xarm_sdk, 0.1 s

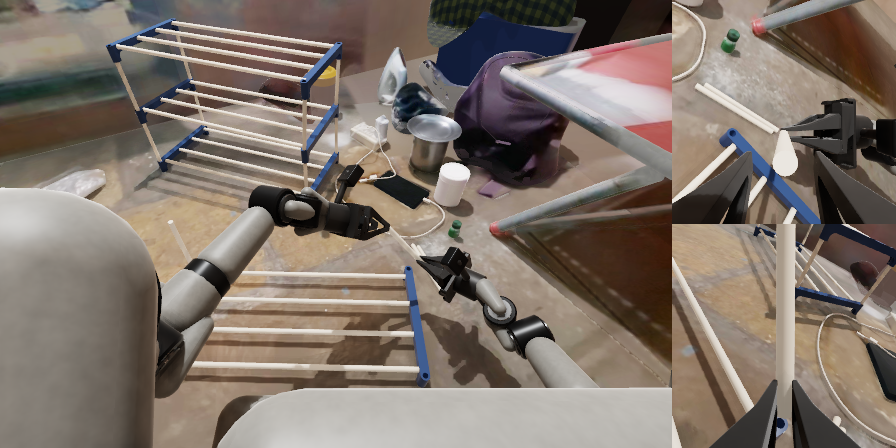R 530 -142 144, 67 71 -20, 72 -58 38, 9. L 548 -35 241, 23 -86 -45, -68 -47 56, 39. Base. Camera 65 60 747, 69 -1 -72, 0 -100 1
right.set_servo_cartesian([529.7, -142.2, 143.6, 117.1, -64.5, 111.8])
right.set_gripper_position(82)
left.set_servo_cartesian([548.3, -35.0, 240.7, 128.7, -43.7, -14.1])
left.set_gripper_position(366)
base.move(0.0, 0.0, 0.0)

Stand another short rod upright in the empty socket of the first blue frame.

right.set_servo_cartesian([529.7, -142.1, 143.7, 117.0, -64.6, 111.9])
right.set_gripper_position(0)
left.set_servo_cartesian([549.0, -46.5, 232.6, 128.3, -43.5, -13.9])
left.set_gripper_position(378)
